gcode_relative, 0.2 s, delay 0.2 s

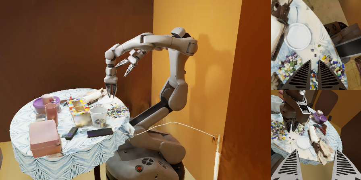R 378 -269 228, 79 0 -62, 33 -85 42, 119. L 510 -86 85, 1 0 -100, -89 45 -1, 22. Camera 951 1692 802, -32 -88 -34, -94 34 0

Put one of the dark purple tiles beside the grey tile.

T2 G91 G1 X-0.4 Y-0.4 Z-0.3 A0.0 B0.0 C0.0 S22.0
